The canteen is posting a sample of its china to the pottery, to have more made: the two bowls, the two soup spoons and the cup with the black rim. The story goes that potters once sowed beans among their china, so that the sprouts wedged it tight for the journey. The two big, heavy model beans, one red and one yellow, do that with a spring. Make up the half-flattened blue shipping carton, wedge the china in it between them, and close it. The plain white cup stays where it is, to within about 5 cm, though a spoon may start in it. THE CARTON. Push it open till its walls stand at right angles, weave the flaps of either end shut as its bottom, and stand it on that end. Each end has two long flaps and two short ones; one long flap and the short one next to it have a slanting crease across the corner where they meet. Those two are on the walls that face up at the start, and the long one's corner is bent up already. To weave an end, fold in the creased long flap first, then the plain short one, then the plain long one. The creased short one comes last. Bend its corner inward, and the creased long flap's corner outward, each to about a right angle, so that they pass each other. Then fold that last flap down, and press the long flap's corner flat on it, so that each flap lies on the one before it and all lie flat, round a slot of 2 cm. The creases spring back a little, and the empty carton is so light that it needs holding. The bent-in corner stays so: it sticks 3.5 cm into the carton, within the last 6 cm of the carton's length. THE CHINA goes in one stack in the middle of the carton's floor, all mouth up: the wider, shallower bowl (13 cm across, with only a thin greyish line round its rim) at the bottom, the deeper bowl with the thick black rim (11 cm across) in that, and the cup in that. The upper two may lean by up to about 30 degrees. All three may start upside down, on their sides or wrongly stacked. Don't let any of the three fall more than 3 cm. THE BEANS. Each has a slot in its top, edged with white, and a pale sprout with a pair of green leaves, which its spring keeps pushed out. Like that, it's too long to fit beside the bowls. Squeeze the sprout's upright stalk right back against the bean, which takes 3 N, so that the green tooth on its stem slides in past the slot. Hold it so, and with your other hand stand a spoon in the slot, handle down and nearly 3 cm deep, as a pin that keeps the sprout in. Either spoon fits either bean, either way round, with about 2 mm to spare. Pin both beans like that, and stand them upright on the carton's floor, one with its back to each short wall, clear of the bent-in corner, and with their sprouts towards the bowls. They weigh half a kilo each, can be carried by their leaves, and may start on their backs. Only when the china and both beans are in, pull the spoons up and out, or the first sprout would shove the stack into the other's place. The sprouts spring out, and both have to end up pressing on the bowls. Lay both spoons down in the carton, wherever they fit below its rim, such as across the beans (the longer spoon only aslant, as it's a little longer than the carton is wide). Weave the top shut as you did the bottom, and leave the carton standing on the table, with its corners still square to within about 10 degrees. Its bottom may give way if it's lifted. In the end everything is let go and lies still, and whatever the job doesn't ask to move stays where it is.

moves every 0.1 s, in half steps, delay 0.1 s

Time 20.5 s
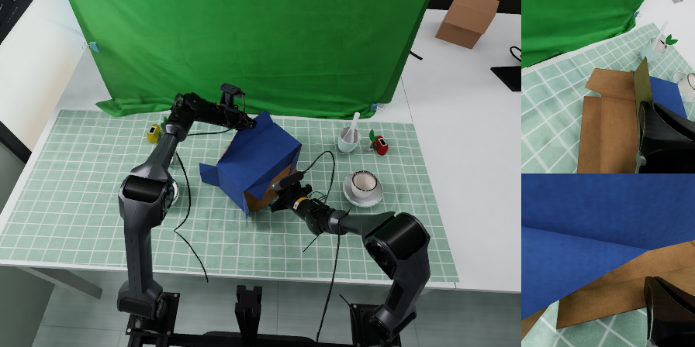C559 R522725367459558570587502549000 L502689407573562529562460432003

R466480424523486513500 L499498504
R434472424530484517500
R418464427533484521500
R420466428534484519500
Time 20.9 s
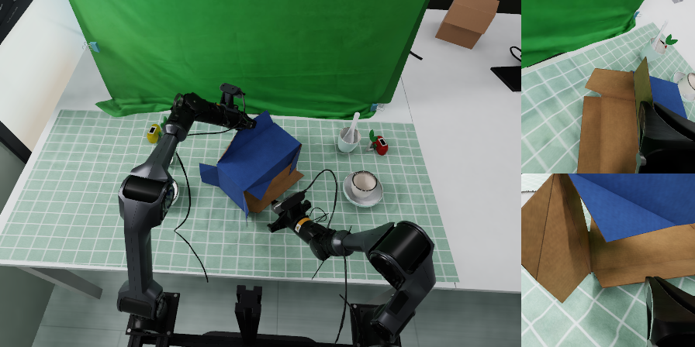C559 R512720354447544573582503558000 L502689407573562529562460432003

R453484455522490510500
R482496480512496502500
R503504499505500498500
R506510500
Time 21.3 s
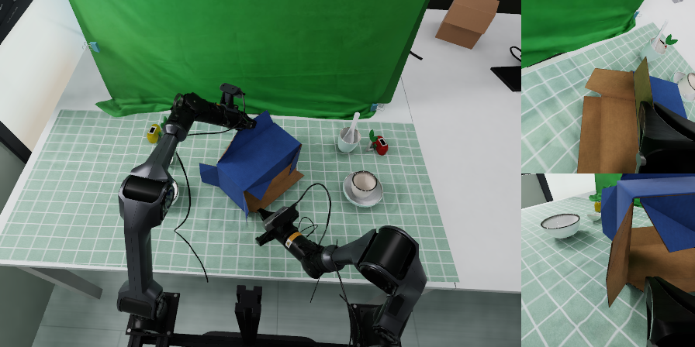C559 R505717348441534573579503562000 L502689407573562529562460432003

R506510500502500494500
R506512500502500494500
R506512500502500494500
R506510500
R506510500
R506510500
R506510500
R506510502
R506508502
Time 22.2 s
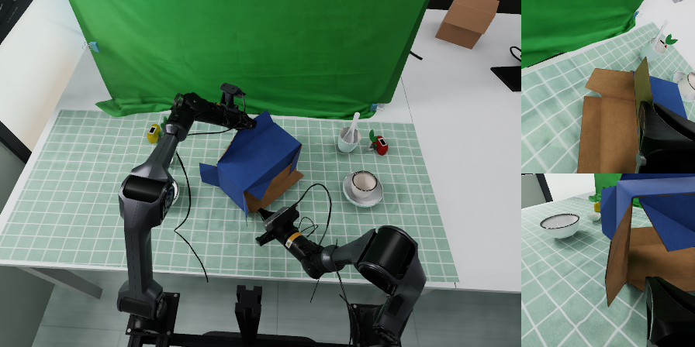C559 R506717348441534574579502562000 L502689407573562529562460432003

R504506501
R502504501
R502504501
R502504501
R502504501
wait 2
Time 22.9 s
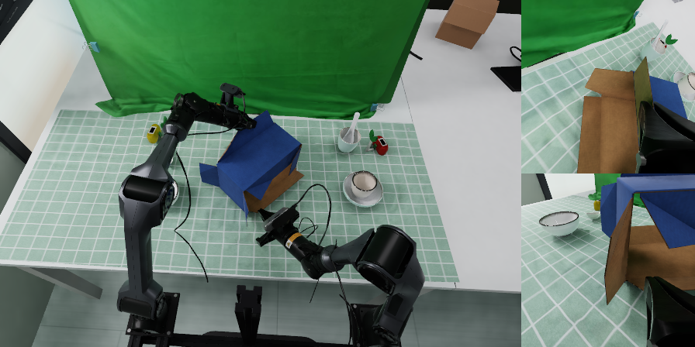C559 R506718348441534574579502562000 L502689407573562529562460432003

hold
hold
hold
R529524513486508491500
R558546528475516482500
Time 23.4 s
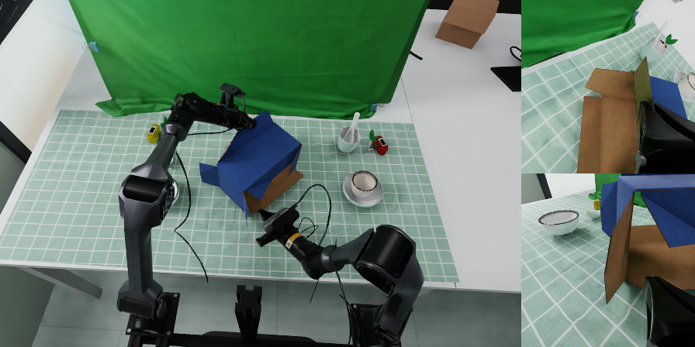C559 R507719348442535574579501561000 L502689407573562529562460432003

R573562538468520477500
R574560542467520479500
R560542550477512487500
R548528556488506493500
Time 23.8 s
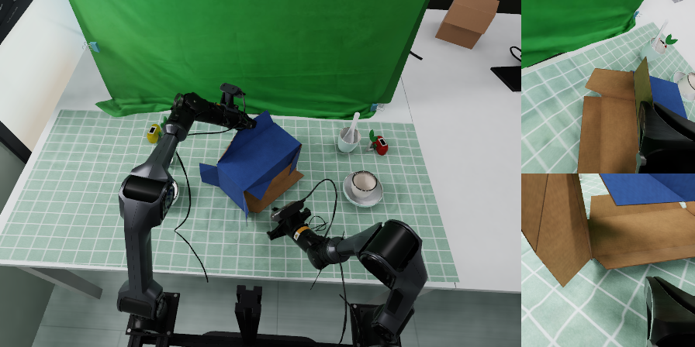C559 R520729355457553573586500551000 L502689407573562529562460432003

R538524559494500498500
R532522559
R510510548
R489498536
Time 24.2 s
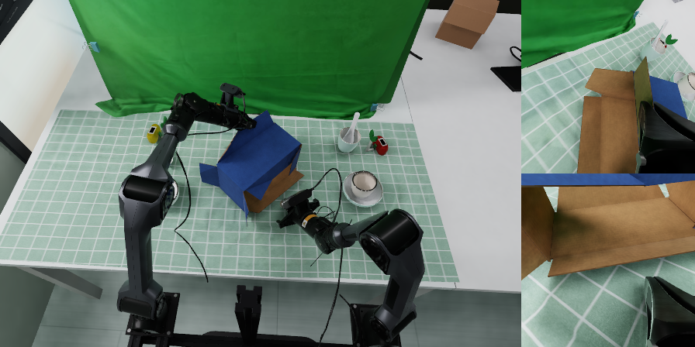C559 R527732365458555572587500550000 L502689407573562529562460432003

R476488530
R474484524
R473480522
R475478523
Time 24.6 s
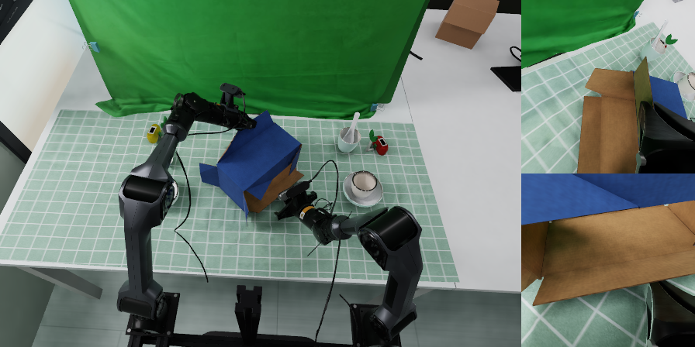C559 R524731369458556572586500551000 L502689407573562529562460432003

R471474526
R468470529
R467470531
R464470534
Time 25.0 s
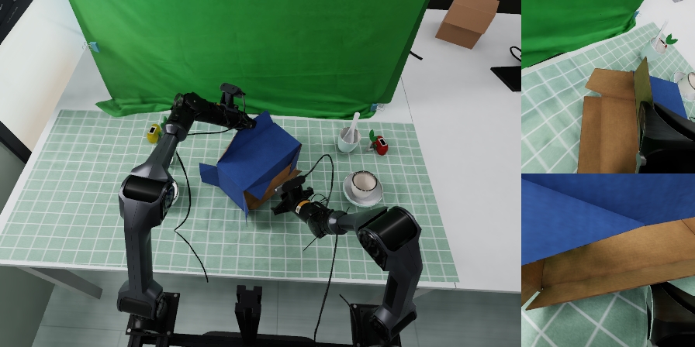C559 R521730372459558570586501550000 L501689407572562529562460432003

R471474526505498504500
R479476518505498504500
R506476483507498505500 L506502496
R534478455507498505500 L506502496
